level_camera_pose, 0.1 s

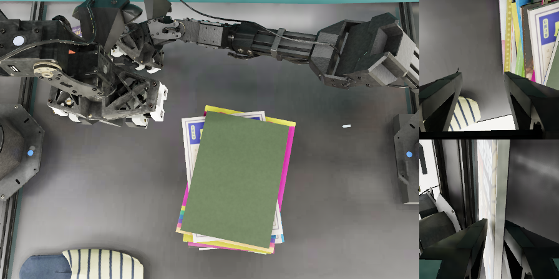R -230 732 370, -86 51 1, 51 86 -2, 8. L -129 554 178, 17 98 -3, 98 -17 -12, 36. Camera 809, -2 97 25, 100 2 0
R443683342414551501551586498008 L468639294517598497598483488036

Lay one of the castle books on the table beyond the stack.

R443686343415552501552585498021
